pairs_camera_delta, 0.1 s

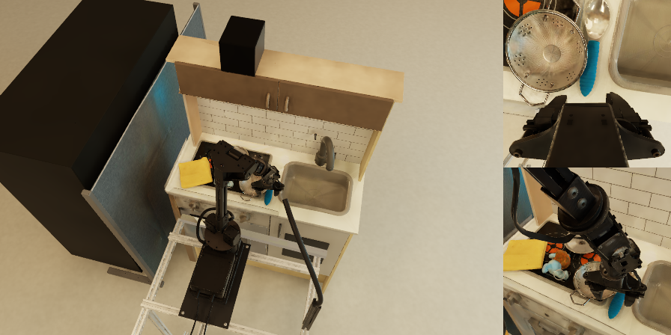R 52 76 1257, 4 40 92, 100 4 -7, 41. Camera 1156, 0 -57 -82

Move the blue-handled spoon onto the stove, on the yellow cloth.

position x=+3 y=+12 z=+6 rotation rx=-0.7 ry=-0.9 rz=+1.0 grip=-1
